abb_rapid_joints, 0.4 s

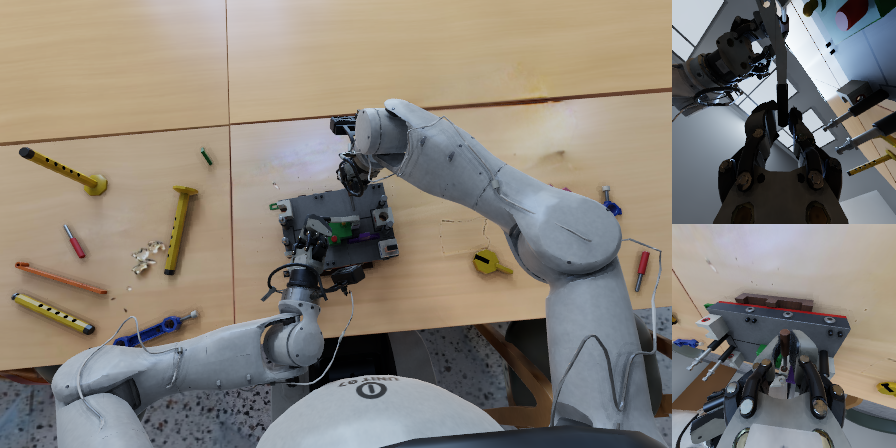R joints 2 -79 -16 -54 33 31 60, 501 -24 114, -2 25 -97, 9 -96 -25, 12. L joints 48 -50 1 -120 149 -30 -68, 396 65 190, 95 -22 -20, -2 64 -77, 14. Camera 238 32 909, 20 -2 -98, -9 -100 0
T_ROB_R: MoveAbsJ [2.1,-79.2,-16.2,-54.4,32.6,31.4,60.3], vmax, fine, tool0;
T_ROB_R: g_MoveTo 11.9;
T_ROB_L: MoveAbsJ [47.6,-50.5,1.1,-119.7,149.5,-29.6,-68.3], vmax, fine, tool0;
T_ROB_L: g_MoveTo 13.8;

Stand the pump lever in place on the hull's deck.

T_ROB_R: g_MoveTo 0.0;
T_ROB_L: MoveAbsJ [47.7,-50.7,1.4,-118.6,149.9,-29.1,-68.0], vmax, fine, tool0;
T_ROB_L: g_MoveTo 0.0;
